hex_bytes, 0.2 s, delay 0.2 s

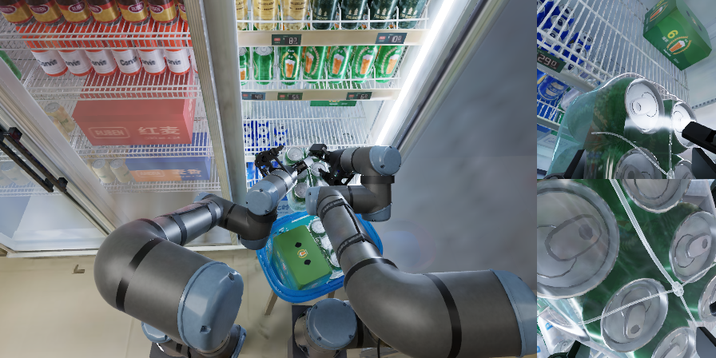R 188 866 627, -39 76 52, -74 -60 32, 88. L 113 858 599, 38 58 72, 73 -67 15, 88. Camera 984, 2 84 54, 100 -2 0

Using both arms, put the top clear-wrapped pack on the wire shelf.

7D385E82D7F27E781A0008747F38238127FE81E01B
